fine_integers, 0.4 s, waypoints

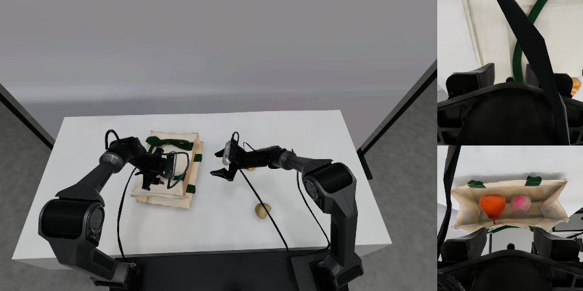R 370 32 161, 18 84 -52, -98 22 1, 72. L 315 220 181, 10 -24 -96, 95 -26 17, 41. Camera -85 32 987, 54 -1 -84, -2 -100 0
36979,3187,16073,-13869,17360,7911,7179,31507,21957,18063,23009,17326,-920,4089

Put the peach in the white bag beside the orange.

done
